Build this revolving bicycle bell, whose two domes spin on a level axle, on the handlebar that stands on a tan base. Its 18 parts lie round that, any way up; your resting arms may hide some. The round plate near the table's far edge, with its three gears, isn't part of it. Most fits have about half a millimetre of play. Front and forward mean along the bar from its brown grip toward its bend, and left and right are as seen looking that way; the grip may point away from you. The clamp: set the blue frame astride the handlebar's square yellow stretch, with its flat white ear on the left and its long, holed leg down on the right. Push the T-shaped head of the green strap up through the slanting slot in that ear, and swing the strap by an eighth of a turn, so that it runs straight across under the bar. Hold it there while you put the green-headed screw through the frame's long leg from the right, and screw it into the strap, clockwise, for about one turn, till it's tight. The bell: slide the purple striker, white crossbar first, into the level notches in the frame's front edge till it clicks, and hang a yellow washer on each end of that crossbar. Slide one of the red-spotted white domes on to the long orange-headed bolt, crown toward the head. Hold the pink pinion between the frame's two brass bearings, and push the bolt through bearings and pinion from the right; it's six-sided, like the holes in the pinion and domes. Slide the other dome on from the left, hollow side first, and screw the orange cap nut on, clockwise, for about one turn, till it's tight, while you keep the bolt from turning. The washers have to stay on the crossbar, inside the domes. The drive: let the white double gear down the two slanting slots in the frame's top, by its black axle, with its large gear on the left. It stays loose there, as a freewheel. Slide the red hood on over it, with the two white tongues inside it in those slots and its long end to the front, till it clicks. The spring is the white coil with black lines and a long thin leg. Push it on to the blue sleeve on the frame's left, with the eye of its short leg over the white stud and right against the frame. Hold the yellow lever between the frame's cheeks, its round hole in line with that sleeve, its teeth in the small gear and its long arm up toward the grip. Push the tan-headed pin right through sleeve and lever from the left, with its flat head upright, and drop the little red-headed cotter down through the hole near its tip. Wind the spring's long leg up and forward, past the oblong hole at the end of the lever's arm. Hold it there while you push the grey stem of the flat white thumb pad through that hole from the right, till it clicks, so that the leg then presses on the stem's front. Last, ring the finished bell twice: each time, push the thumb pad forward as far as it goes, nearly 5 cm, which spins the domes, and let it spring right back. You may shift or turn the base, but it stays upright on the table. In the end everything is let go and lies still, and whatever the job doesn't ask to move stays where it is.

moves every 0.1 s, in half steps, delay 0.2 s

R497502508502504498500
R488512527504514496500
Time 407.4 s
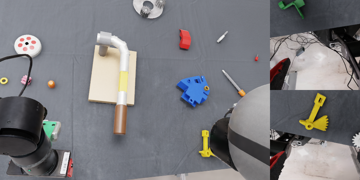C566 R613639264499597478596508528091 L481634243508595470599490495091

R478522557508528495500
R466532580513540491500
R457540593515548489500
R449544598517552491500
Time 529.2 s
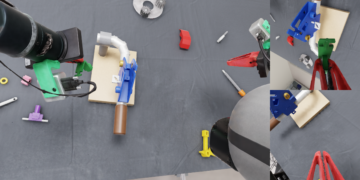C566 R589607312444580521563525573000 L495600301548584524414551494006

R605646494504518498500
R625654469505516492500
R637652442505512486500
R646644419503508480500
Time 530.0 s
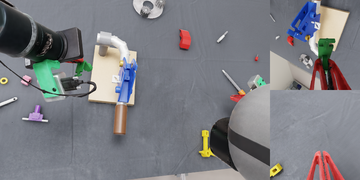C566 R629653298454581536570508571000 L495600301548584524414551494006

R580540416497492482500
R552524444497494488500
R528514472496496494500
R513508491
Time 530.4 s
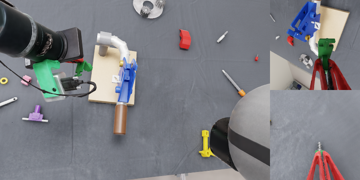C566 R644660283461586534566500575000 L495600301548584524414551494006

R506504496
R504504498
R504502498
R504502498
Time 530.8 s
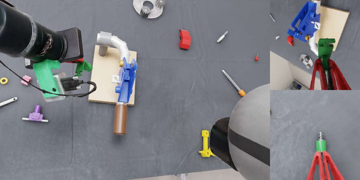C566 R645661282462586533565500576000 L495600301548584524414551494006

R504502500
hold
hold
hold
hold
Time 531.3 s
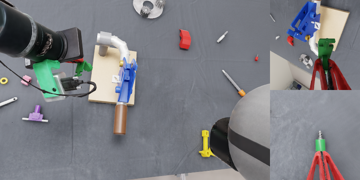C566 R645661282462587533565500576000 L495600301548584524414551494006

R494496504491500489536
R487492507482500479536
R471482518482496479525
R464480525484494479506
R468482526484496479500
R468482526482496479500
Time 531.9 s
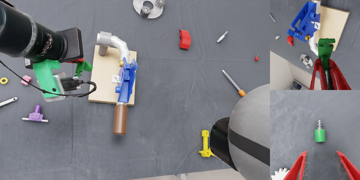C566 R647661281481597517566500575034 L495600301548584524414551494006

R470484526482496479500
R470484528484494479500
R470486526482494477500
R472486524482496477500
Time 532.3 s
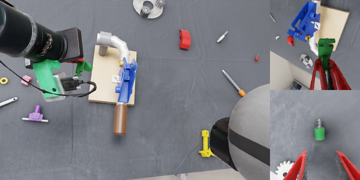C566 R645658282498600501566500575034 L495600301548584524414551494006

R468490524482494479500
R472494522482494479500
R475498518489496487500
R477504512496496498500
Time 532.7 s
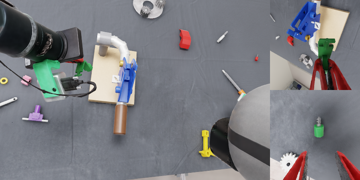C566 R644656285517598486566500575034 L495600301548584524414551494006

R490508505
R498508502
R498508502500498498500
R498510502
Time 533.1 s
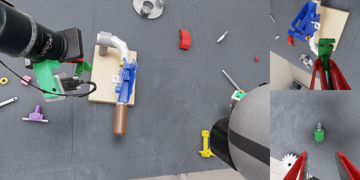C566 R642657286518597484565500576034 L495600301548584524414551494006

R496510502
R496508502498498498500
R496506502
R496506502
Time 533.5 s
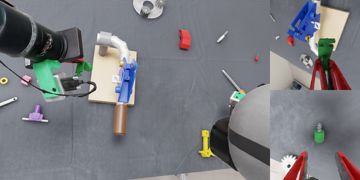C566 R642659286519597484565500576034 L495600301548584524414551494006

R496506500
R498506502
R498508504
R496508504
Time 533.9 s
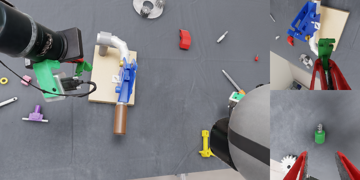C566 R642659286519597483565501576034 L495600301548584524414551494006

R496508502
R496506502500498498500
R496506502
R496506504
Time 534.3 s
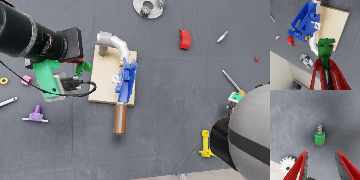C566 R642660286520596483565500576034 L495600301548584524414551494006

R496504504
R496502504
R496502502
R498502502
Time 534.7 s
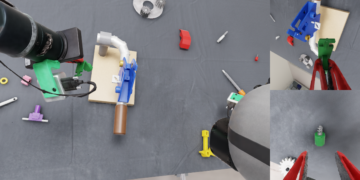C566 R642661286520596483564500577034 L495600301548584524414551494006

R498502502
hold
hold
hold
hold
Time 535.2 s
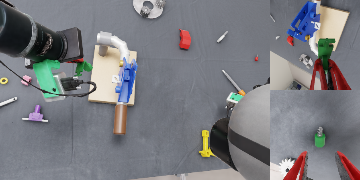C566 R641661286520596483564500577034 L495600301548584524414551494006

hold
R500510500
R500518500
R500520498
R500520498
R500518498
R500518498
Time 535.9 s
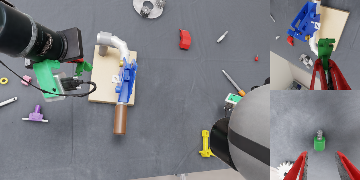C566 R642665286521596483564499577034 L495600301548584524414551494006

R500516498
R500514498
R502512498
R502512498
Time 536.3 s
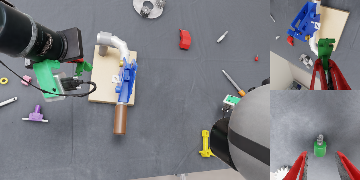C566 R642667286521596483564499577034 L495600301548584524414551494006

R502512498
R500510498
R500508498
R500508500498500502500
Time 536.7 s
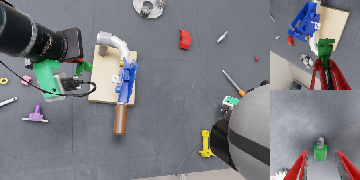C566 R642669285521596483564499577034 L495600301548584524414551494006

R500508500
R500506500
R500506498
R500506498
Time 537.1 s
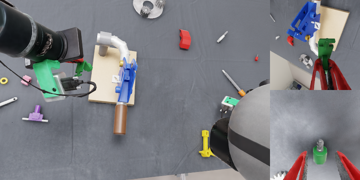C566 R643671285521596483564500577034 L495600301548584524414551494006

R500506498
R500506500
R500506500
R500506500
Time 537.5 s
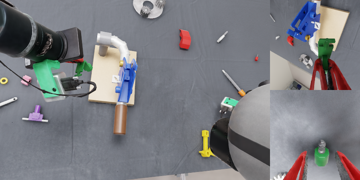C566 R643672285520596482564500576034 L495600301548584524414551494006

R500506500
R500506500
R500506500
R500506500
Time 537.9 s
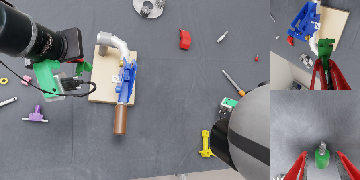C566 R643673285520596482564500576034 L495600301548584524414551494006

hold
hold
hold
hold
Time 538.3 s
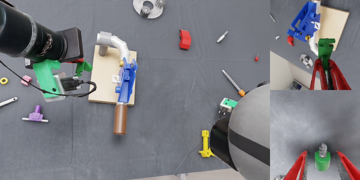C566 R643673284520596482564501576034 L495600301548584524414551494006

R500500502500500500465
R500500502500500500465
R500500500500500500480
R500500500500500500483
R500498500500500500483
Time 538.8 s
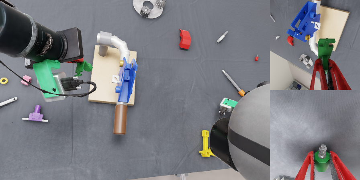C566 R643673285520596482564501577017 L495600301548584524414551494006

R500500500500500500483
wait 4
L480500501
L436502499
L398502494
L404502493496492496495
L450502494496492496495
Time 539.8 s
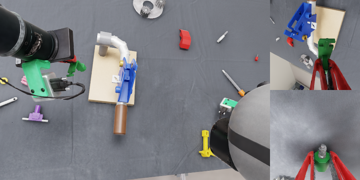C566 R643673285520596482564501577017 L485600301548585523413550498006

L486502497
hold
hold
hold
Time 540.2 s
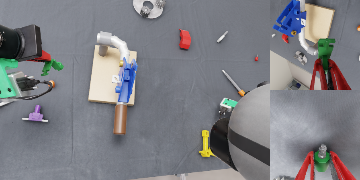C566 R643673285520596482564501577017 L479600301548584525414551494006

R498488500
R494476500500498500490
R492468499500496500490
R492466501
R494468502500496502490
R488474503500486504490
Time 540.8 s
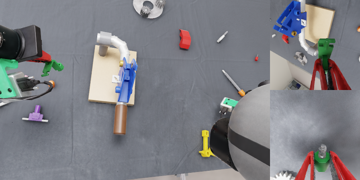C566 R641669284520596482562501578017 L479600300548584524414551494006

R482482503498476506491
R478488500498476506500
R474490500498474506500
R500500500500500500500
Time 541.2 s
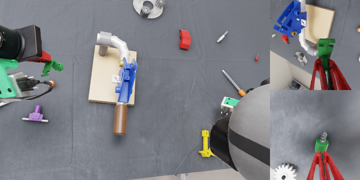C566 R639666285519597484552504585000 L479600300548584524414551494006

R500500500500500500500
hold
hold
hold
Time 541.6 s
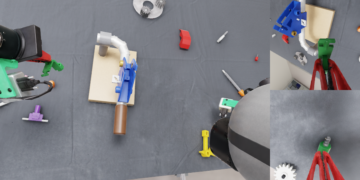C566 R637665285519597484547505588000 L479600300548584524414551494006

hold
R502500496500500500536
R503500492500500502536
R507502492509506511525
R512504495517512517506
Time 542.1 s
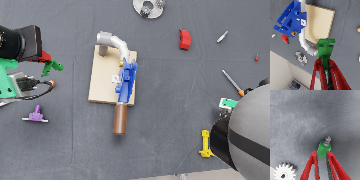C566 R637665285519597484547505588029 L479600300548584524414551494006

R523504492519516519500
R527504490518518521500
R529504488518518521500
R529506486519518519500
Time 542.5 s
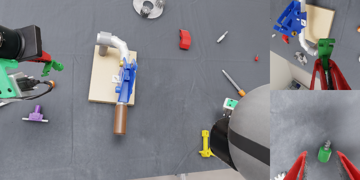C566 R636666285501600497552502586034 L479600300548584524414551494006

R529508488517518517500
R525510488513514515500
R523510490511512511500
R519510491508510507500
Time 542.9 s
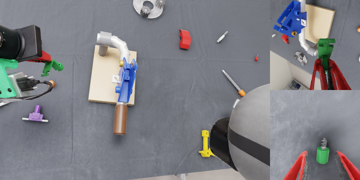C566 R639667285487599511560499580034 L479600300548584524414551494006

R515510491504506504500
R508510495502506504500
R508510497504506504500
R508510499504504504500
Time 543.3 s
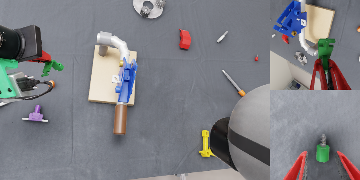C566 R640669284482597516563499578034 L479600300548584524414551494006

R508508497
R508506499
R504506500
R502506502
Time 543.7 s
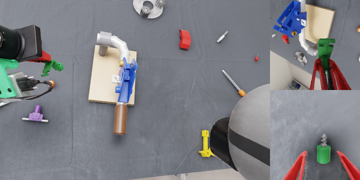C566 R640670283481597517564499577034 L479600300548584524414551494006

R502506502
R500508502
R498508502
R496508502
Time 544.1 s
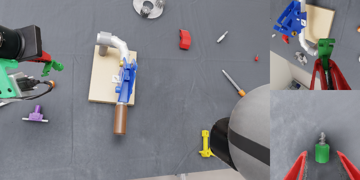C566 R641671284481597518564498577034 L479600300548584524414551494006

R496508502
R498508502
R498508502
R496508502
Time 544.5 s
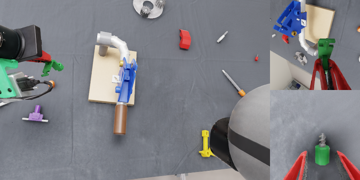C566 R641672284481597518564498577034 L479600300548584524414551494006

R496506502
R498504502
hold
hold
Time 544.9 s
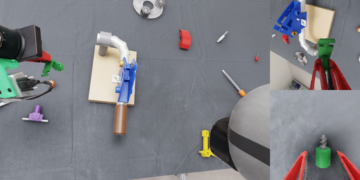C566 R641673284481597518564498577034 L479600300548584524414551494006

hold
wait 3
R500500500500500500465
R500500500500500500465
R500500500500500500480
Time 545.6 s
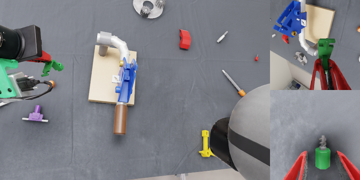C566 R641673284481597518564498577020 L479600300548584524414551494006

R500500500500500500483
R500500500500500500483
R500500500500500500483
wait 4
R500488500
R500476500
R502476500
R504474500
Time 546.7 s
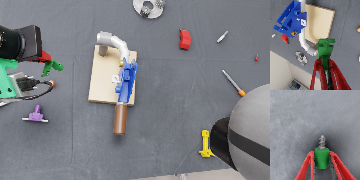C566 R640672284481597517565499576017 L479600300548584524414551494006

R506470500
R504464500
R506464502
R506476500
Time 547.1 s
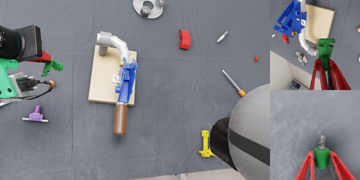C566 R640667284481597517564499576017 L479600300548584524414551494006

R506488500
R504494498
R502496498
R502496498
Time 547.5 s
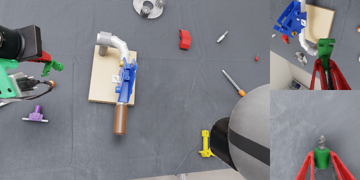C566 R640665284481597518565499576017 L479600300548584524414551494006

R502496498
hold
hold
hold
hold
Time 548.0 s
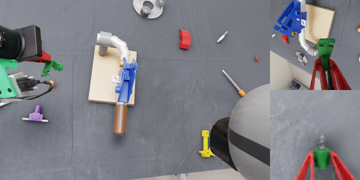C566 R640664284481597518565499576017 L479600300548584524414551494006

R500488500
R500476500
R502470502
R502468504
R502478504
R502478506
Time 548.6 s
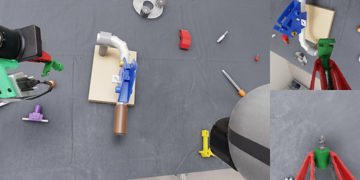C566 R640659283481597517564499576017 L479600300548584524414551494006

R502474502
R500468502
R502474504
R502486506
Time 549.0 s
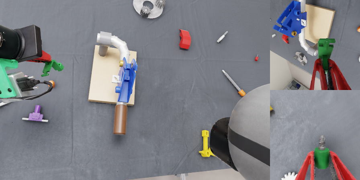C566 R640655283481597517564499576017 L479600300548584524414551494006

R502496504
hold
hold
hold
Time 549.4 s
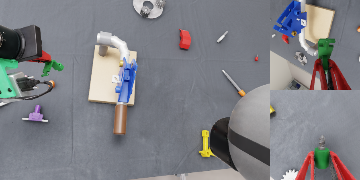C566 R641653284481597518565499576017 L479600300548584524414551494006

R496502504
R487510517500496500490
R471520536
R452530557500492502490
R427538571500488504490
R406542581500486506490
R381542585500486506490
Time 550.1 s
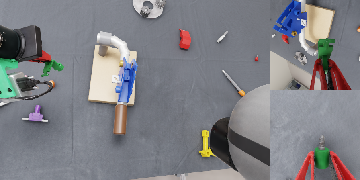C566 R635658293482597517562498579017 L479600300548584524414551494006

R361538586500484506490
R339534582502482506490
R326528575502482506490
R315520564502480506490
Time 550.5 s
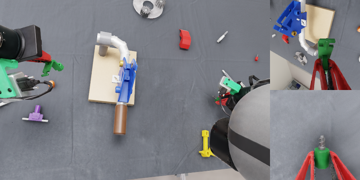C566 R615666309479597515556500583017 L479600300548584524414551494006

R312510552502482504490
R313502538502482504490
R322496525502482504490
R341492512502486504490
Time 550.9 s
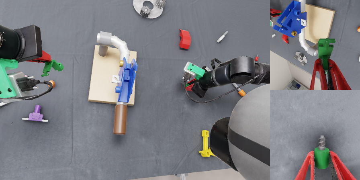C566 R585669320477596513548499588017 L479600300548584524414551494006

R363490502502488502490
R394490498500490502490
R430492497500494502490
R466494497
